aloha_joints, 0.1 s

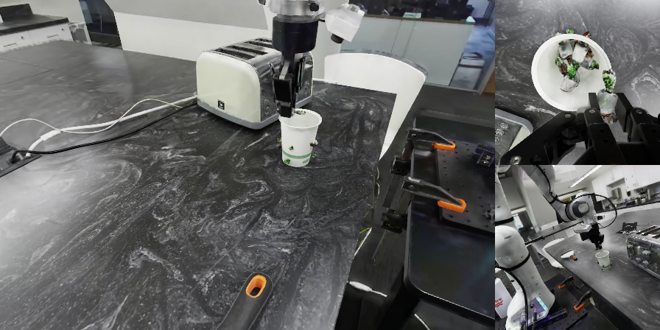R joints 0 6 9 -144 -3 151 8, 458 76 142, -1 -2 -100, -7 100 -2, 23. Camera 305 581 385, 35 -73 -59, -90 -43 0
[0.009, 0.103, 0.158, -2.520, -0.059, 2.631, 0.139, 0.26]

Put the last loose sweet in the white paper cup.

[-0.037, 0.058, 0.136, -2.582, 0.001, 2.660, 0.006, 0.00]
